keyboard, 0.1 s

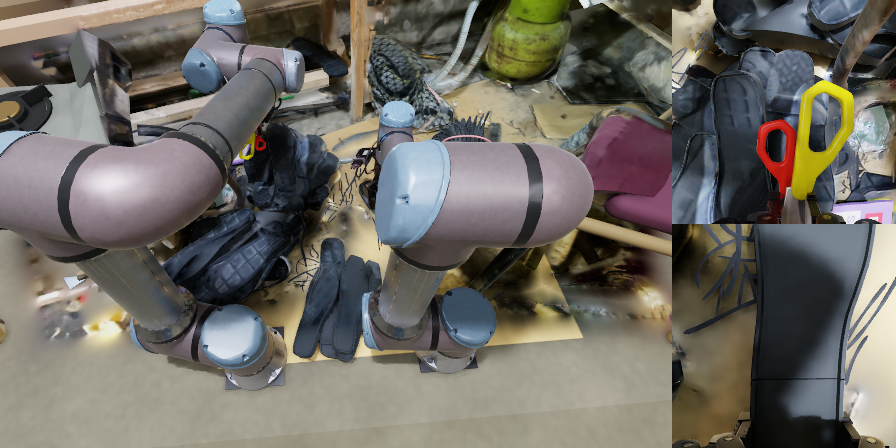R 130 862 619, -1 100 0, -85 0 -53, 59. L -224 693 718, 0 100 -1, -99 0 -11, 18. Camera 914, -1 85 52, 100 1 0

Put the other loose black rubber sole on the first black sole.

R> x40 L> x18
